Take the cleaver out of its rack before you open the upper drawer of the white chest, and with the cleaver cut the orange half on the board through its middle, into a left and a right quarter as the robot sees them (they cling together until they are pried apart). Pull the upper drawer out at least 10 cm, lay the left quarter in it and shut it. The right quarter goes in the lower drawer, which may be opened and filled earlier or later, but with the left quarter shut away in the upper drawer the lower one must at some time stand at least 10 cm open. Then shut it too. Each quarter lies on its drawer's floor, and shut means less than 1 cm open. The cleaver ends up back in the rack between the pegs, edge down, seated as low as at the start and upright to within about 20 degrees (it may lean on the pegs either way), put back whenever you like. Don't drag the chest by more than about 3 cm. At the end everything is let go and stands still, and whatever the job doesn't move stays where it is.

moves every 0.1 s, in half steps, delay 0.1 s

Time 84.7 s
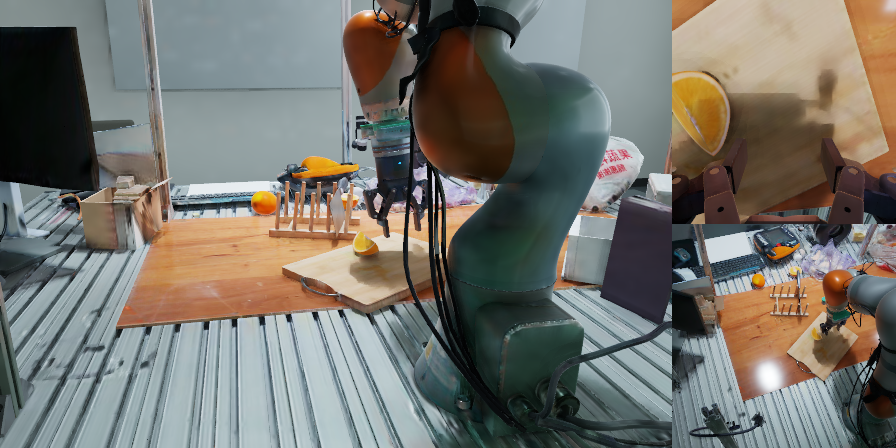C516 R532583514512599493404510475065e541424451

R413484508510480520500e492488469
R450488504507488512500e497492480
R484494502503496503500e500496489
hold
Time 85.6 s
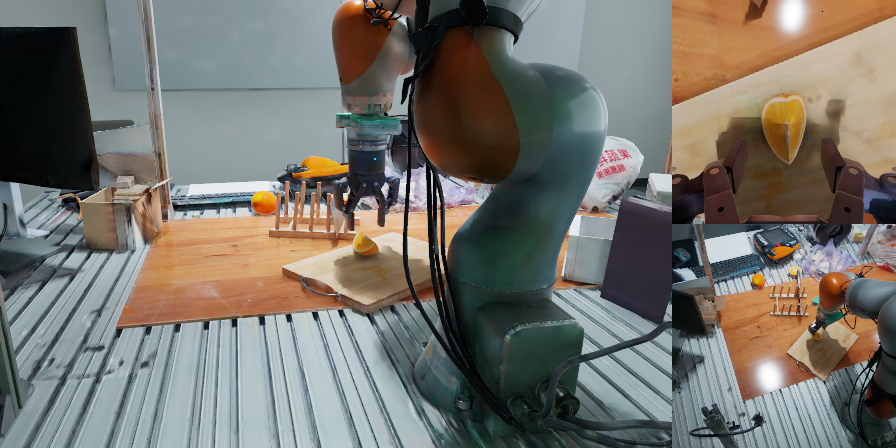C516 R516581515500600500407500464065e539423446

R501532497
R500534496
R500534496
R501534497500502500500
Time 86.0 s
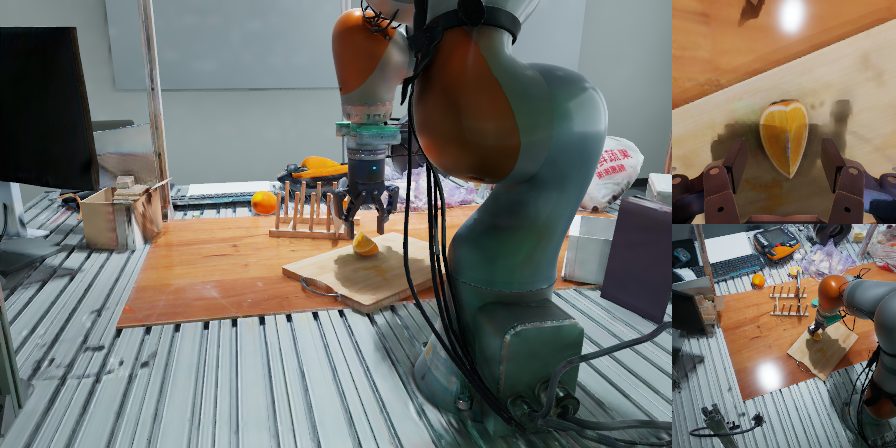C516 R516586516500600500407500464065e538424449

R503530497
R502530495
R501532497
R503528497
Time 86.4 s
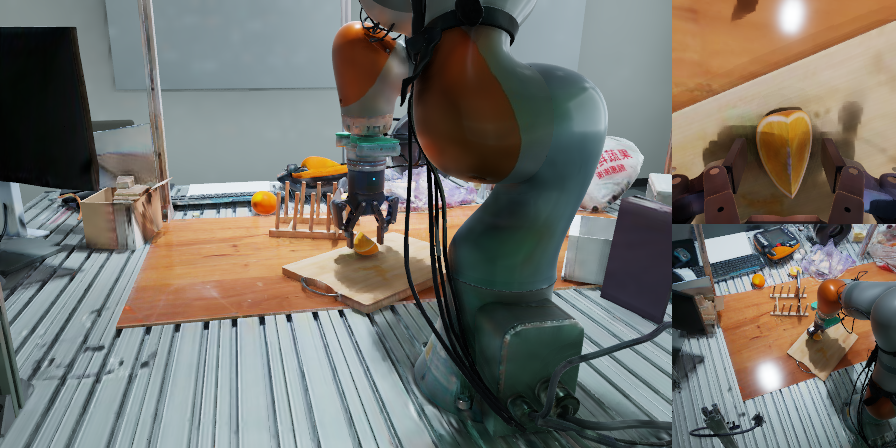C516 R516591516500600501406500465065e537426452

R503516497498502501460
R501508497500502500460
R502504499500500500460
R502502499500500500460
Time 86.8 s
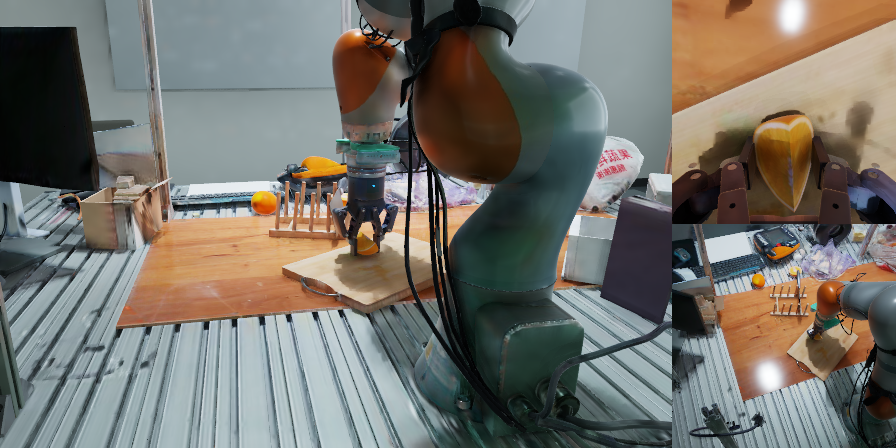C516 R516594515500600500406500465044e537427454

R502502499500500500460
R502502499500500500460
R502502499500500500460
hold
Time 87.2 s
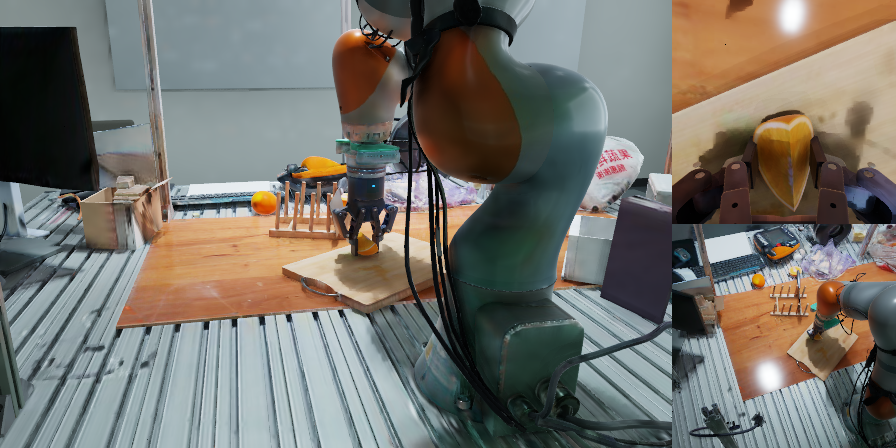C516 R516594515500600500406500465044e537426454

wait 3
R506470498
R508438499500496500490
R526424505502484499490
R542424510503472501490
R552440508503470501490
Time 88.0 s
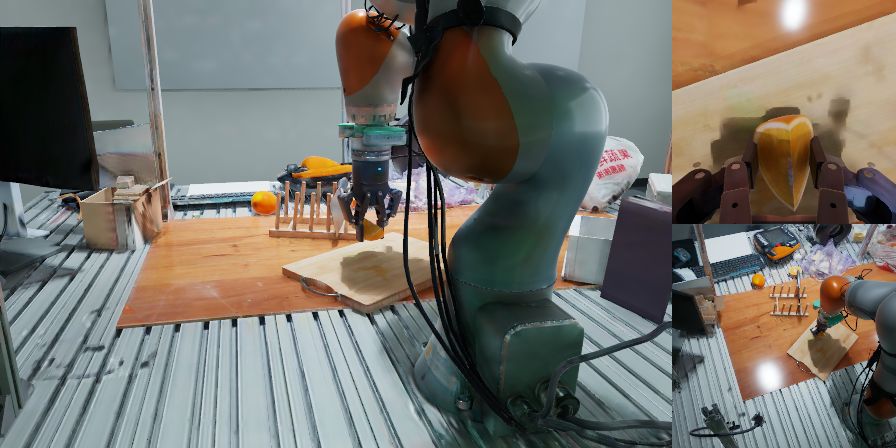C516 R520582514500600499412500453043e541423447

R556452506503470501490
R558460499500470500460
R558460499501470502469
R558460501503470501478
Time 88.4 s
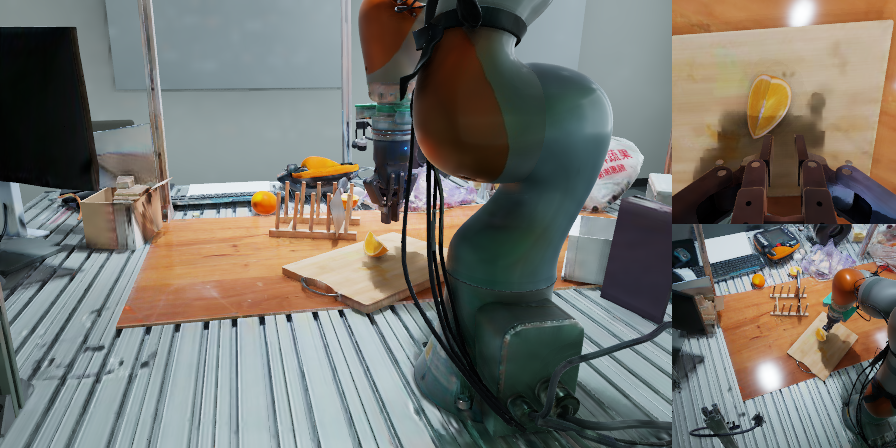C516 R531574514500600499427500432005e547419440

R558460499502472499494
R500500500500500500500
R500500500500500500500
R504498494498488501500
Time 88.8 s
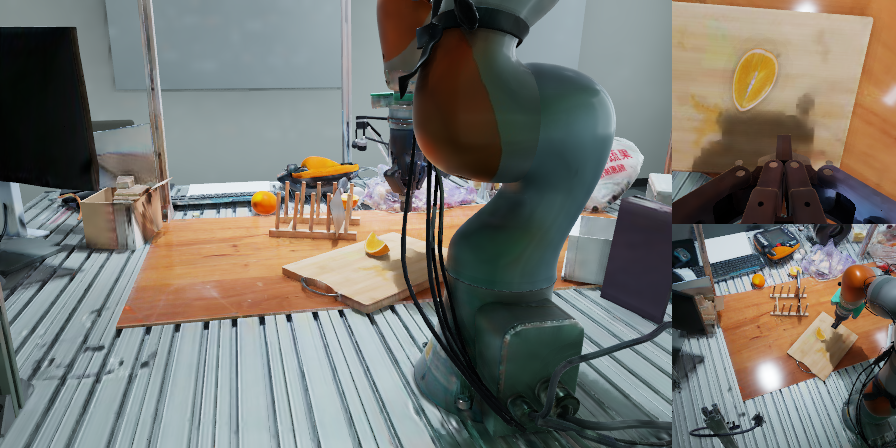C516 R536571514500600500433500426000e550418436

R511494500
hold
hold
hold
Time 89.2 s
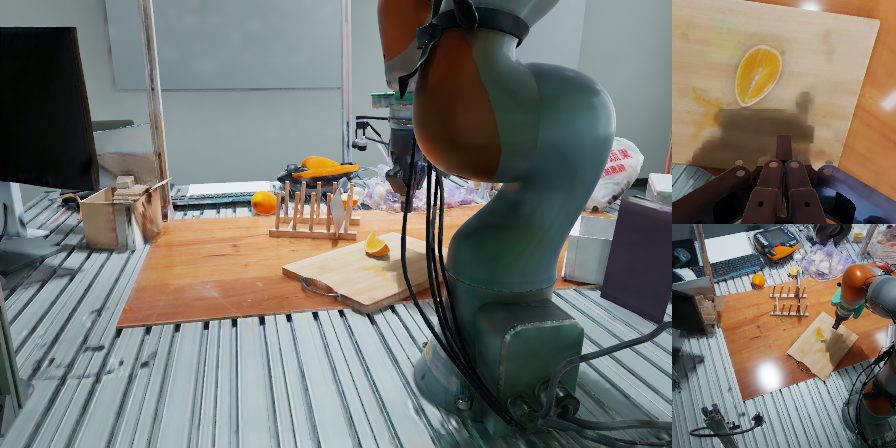C516 R537570513500600500435500424000e550418437

R492506501500510500540
R482514503500520500540
R475520501500522500540
R473520502500522500540
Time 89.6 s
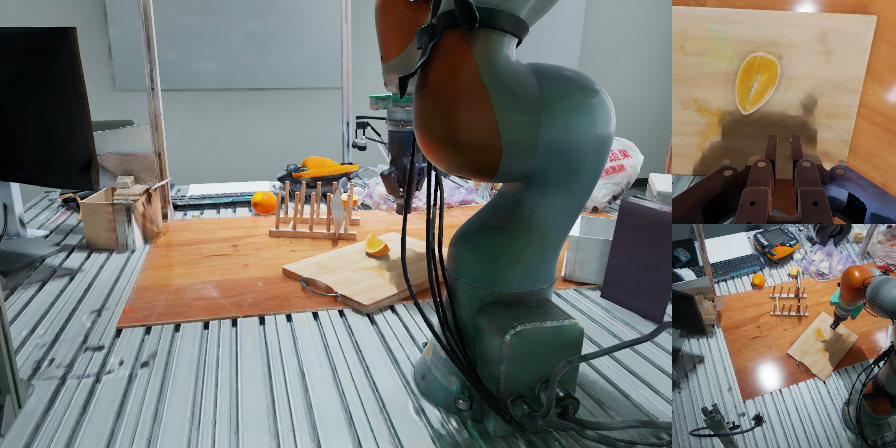C516 R535572514500600500428500431020e549418438

R474520499500520500540
R474520499500520500529
R483514500499512498517
R483516500499514498505
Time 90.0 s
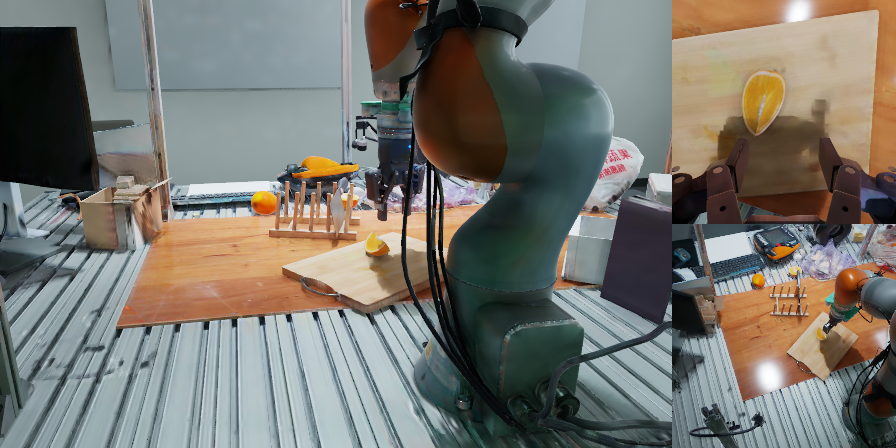C516 R530575514500600500417500444067e547419440

R480518503500520500500
R475520503500520500500
R484512502500512500500
R484514502500510500500
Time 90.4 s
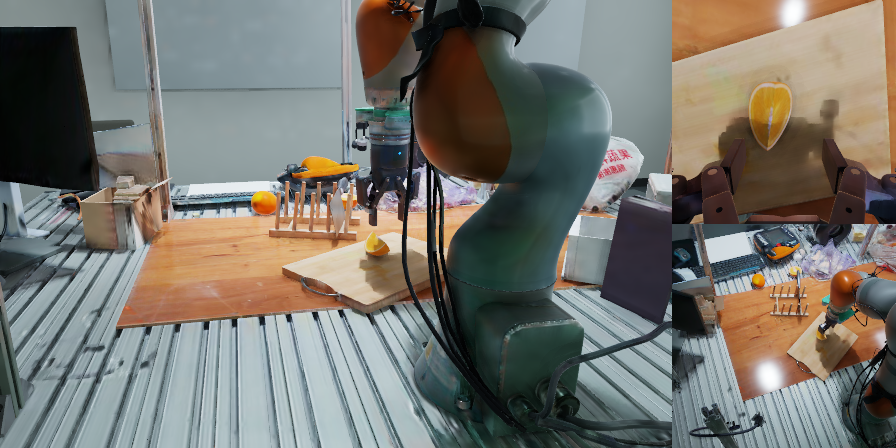C516 R526578514500600500411500455067e544421443

R482520505500518500500
R479526502500518500500
R481524501500514500500
R489524498500508500500
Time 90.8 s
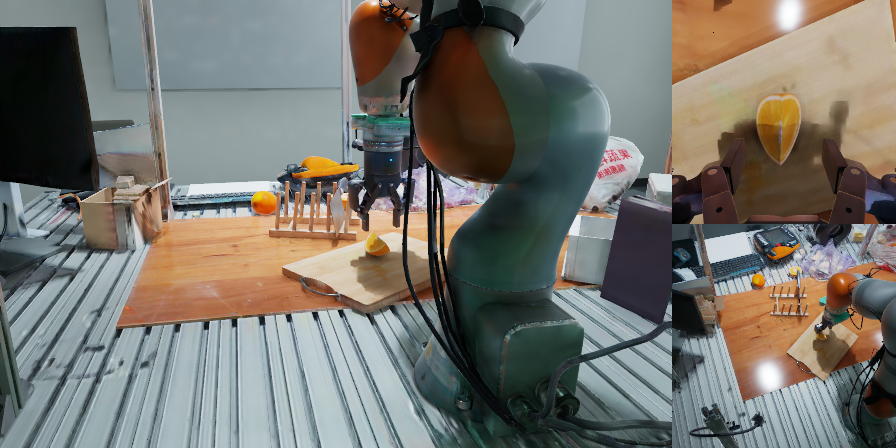C516 R523582515500600500406500466067e542422445

R496524500
R499524498
R499522498
R499520496
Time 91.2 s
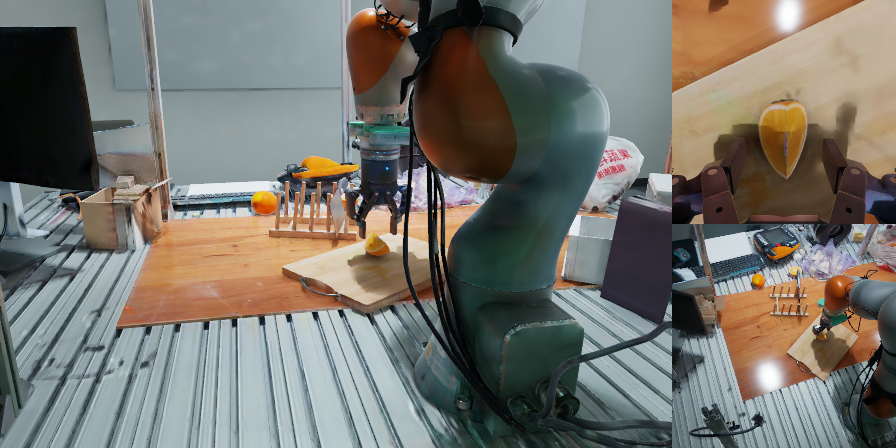C516 R522586515500600501405500468067e541423448

R499518498
R499516498
R499514498
R499514498
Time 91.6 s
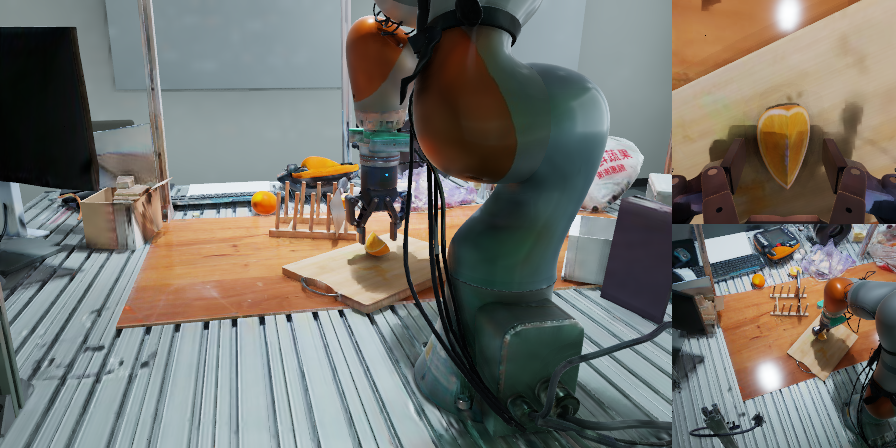C516 R522589515500600500405500468067e540424450

R497512499
R499510498
R499510498
R500510500
